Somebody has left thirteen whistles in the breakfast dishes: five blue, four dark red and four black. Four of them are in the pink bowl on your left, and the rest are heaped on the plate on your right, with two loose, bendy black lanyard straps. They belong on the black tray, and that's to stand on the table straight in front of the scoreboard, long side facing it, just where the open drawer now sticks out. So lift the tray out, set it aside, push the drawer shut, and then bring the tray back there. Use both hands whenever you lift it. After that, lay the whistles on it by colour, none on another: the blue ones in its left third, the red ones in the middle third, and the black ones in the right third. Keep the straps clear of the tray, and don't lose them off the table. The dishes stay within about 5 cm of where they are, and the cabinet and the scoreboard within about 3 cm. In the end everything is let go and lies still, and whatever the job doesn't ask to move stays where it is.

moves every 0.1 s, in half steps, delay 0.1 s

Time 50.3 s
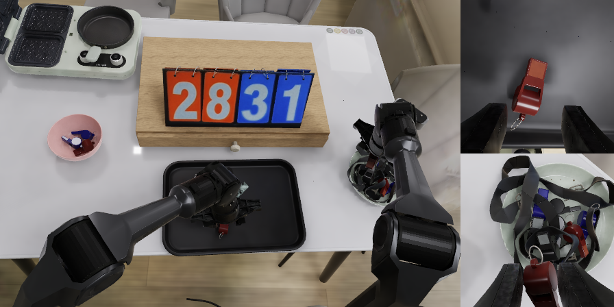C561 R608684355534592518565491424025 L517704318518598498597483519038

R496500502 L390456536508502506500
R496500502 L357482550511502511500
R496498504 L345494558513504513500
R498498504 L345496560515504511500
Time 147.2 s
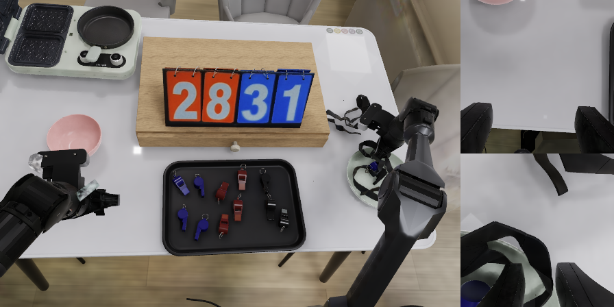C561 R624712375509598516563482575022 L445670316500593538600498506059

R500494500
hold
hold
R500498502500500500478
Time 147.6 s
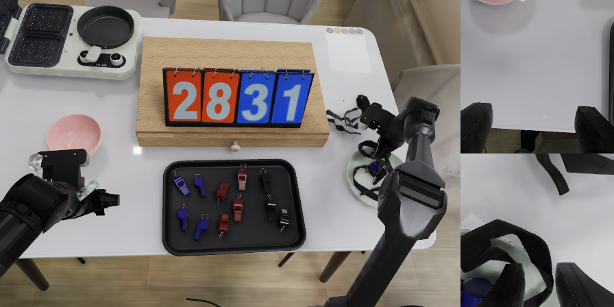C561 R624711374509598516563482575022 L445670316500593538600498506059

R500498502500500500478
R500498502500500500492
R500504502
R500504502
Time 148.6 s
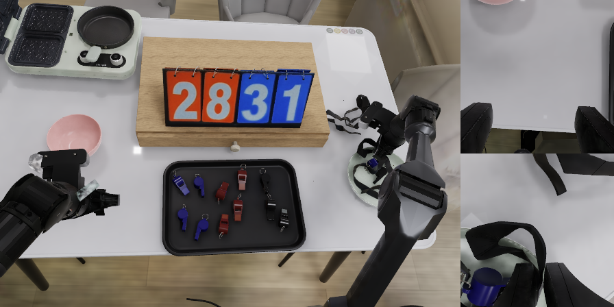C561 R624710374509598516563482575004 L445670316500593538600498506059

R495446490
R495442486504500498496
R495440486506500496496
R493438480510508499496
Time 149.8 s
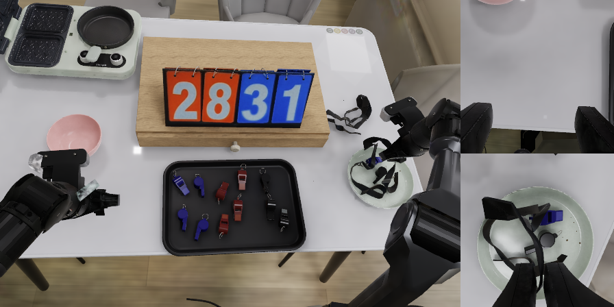C561 R616683354507597522593486535004 L445670316500593538600498506059

R491502473501524512496
R496512492500510508496
R498516498498506506496
R500516500498506506496
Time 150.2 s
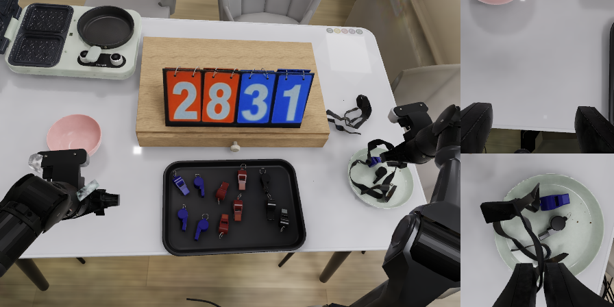C561 R615680349505597522597490523004 L445670316500593538600498506059

R500516498498504506496
R500514498498504504496
R500514498
R500512500
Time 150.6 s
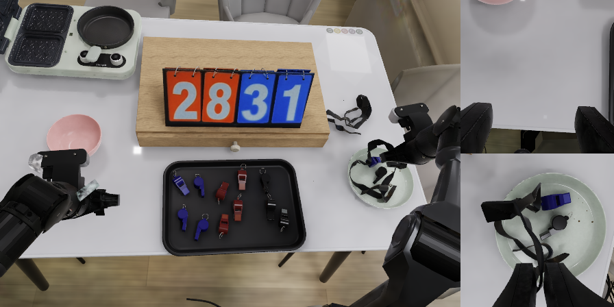C561 R614680349504597522597491521004 L445670316500593538600498506059

R500506502
hold
hold
hold
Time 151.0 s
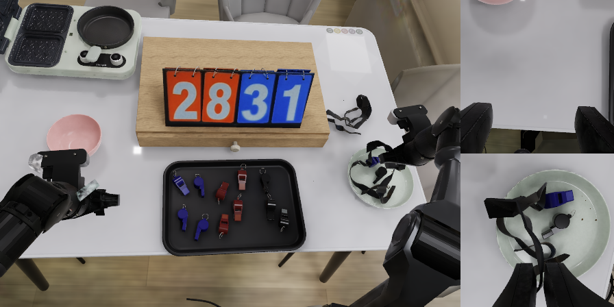C561 R614682349503598521598492520004 L445670316500593538600498506059

hold
R501472510510504501496
R501444516520510501496
R502400528534518502496
R504364538544522500496
R504342542550526501496
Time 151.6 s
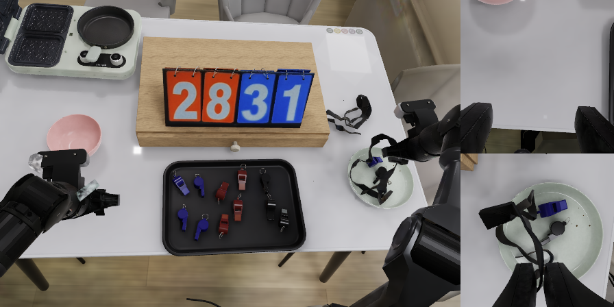C561 R615674351504595530599492513004 L445670316500593538600498506059

R502338542552526501496
R500338540552528503496
R500336542554528501496
R502334544556528501496
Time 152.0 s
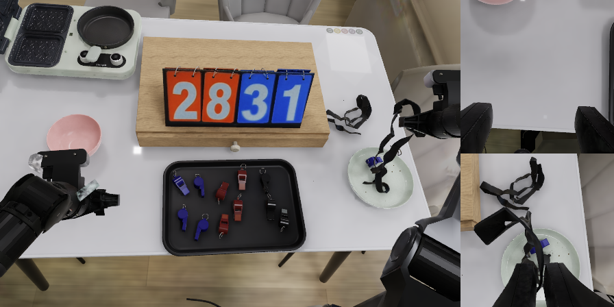C561 R616651358510585552600491496004 L445670316500593538600498506059

R501330546558528501496
R500334566562530499496
R499338584568530498496
R506370618566520494496
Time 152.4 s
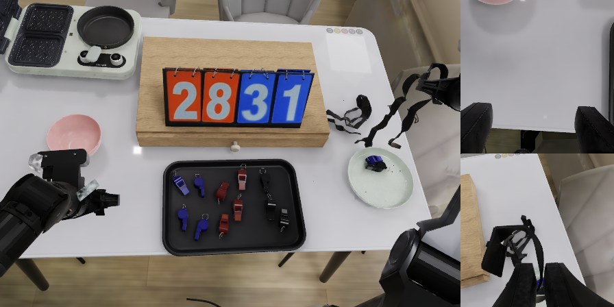C561 R616628366519569570597497477004 L445670316500593538600498506059

R512400643565512488496
R513432659561506483496
R511448665561502481496
R508482645547502485496
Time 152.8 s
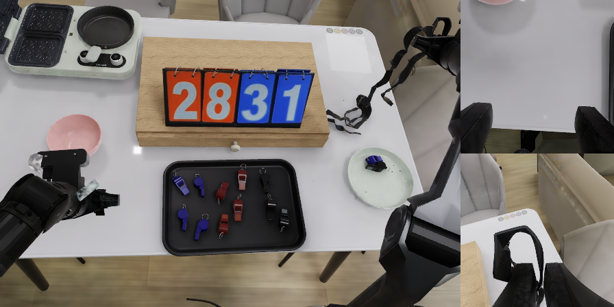C561 R617622389525549584596501470004 L445670316500593538600498506059

R505508622535502488496
R502542572512502495496
R500560534498502498496
R497570510488500499496
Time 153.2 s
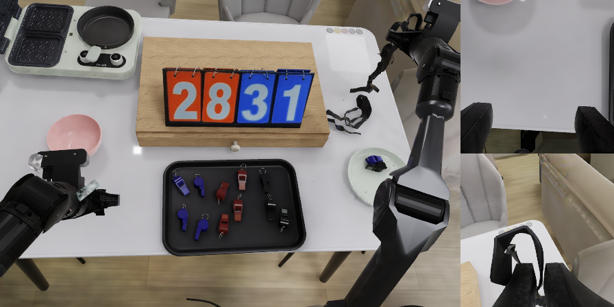C561 R617640408525548584595502470004 L445670316500593538600498506059

R500576502484500501496
R500588502480500501496
R500598504478500503496
R500600504476500503496
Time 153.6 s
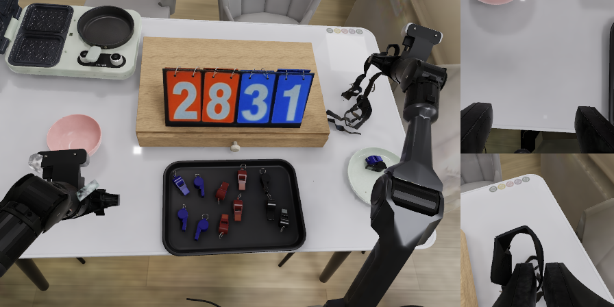C561 R617664408522564573595502469004 L445670316500593538600498506059

R500598506476498503496
R502564506476498503496
R501524510480498501496
R501502510488498499496
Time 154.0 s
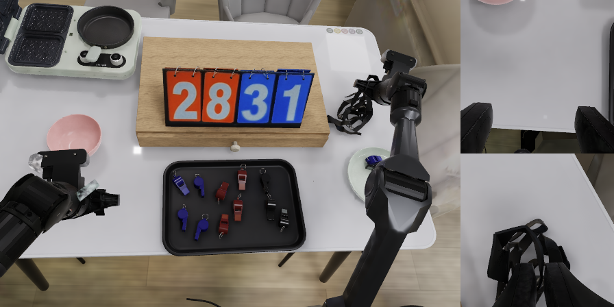C561 R617690406517581556595502469004 L445670316500593538600498506059

R499498510492498498496
R501504510494498498496
R502510508494498498496
R502490506500498496530
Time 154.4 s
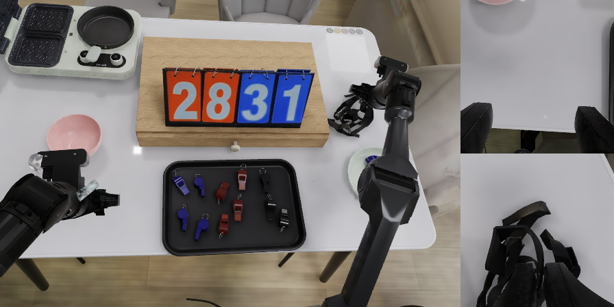C561 R617699406514587547595502469004 L445670316500593538600498506059

R500480502502498494530
R500476502502498494520
R500458506506500494500
R501442510510498493500
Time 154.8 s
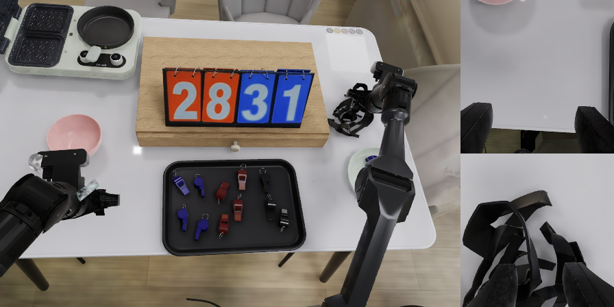C561 R617705405512590542595502468033 L445670316500593538600498506059

R503434512513498491500
R504400496515498491500
R505368480515498491500
R503360454510500493500
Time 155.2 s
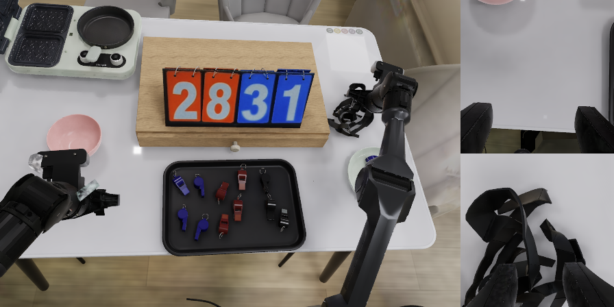C561 R616701404512590543595502469033 L445670316500593538600498506059

R502372434508500492500
R492414383496508494512
R484444345486516493512
R474470316480522493518
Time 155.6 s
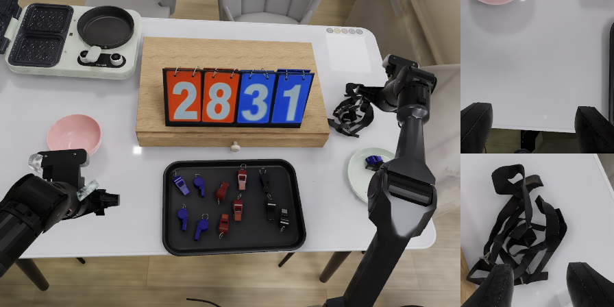C561 R614686390514591540594500467042 L445670316500593538600498506059

R469484304478526493513
R471494326480522491513
R474500352482520493508
R487500413488512493500
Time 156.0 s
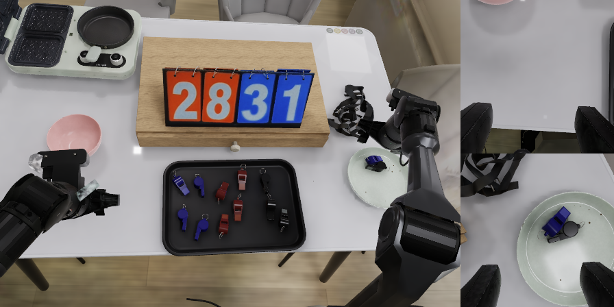C561 R608683358520595525589494454062 L445670316500593538600498506059

R498504460494504494500
R505506486494500496500
R506508492494498496500
R506508494494498496500
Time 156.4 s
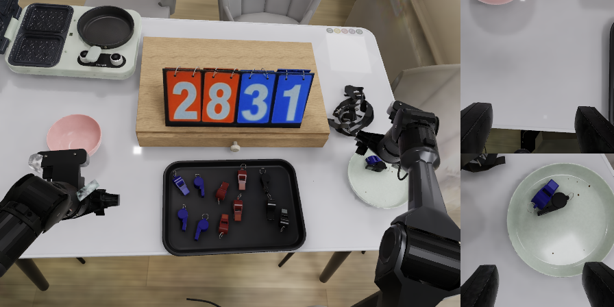C561 R607682351522595523587492451064 L445670316500593538600498506059

R506508494494498496500
R504508494496498496500
R502508494
R502508496
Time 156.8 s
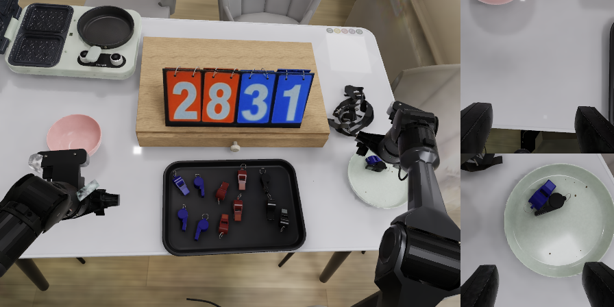C561 R607682350523595522587490451064 L445670316500593538600498506059

hold
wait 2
R528502494502500506500
R555500485505500510500
R575500480507498514500
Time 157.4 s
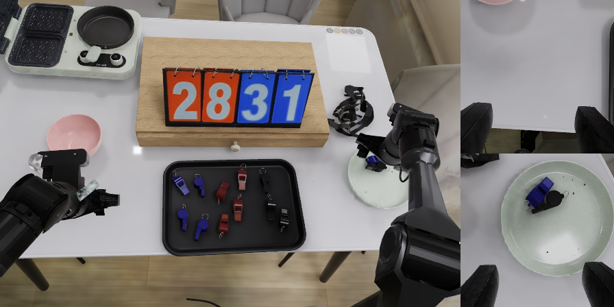C561 R609683349522595521587490451064 L445670316500593538600498506059

R579500480511498517500
R550498493509498513500
R524494505508498506500
R507490512508498502500
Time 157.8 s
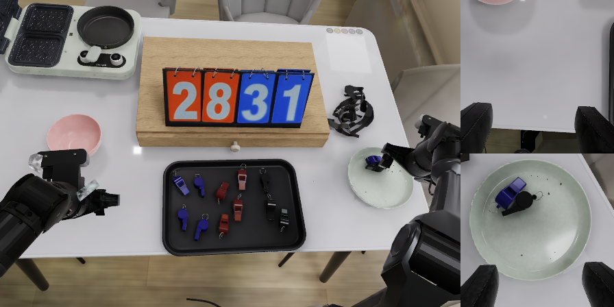C561 R620684344516596523587498451064 L445670316500593538600498506059

R499490514506498502500
R499490514506500502500
R499490512506500502500
R500494508
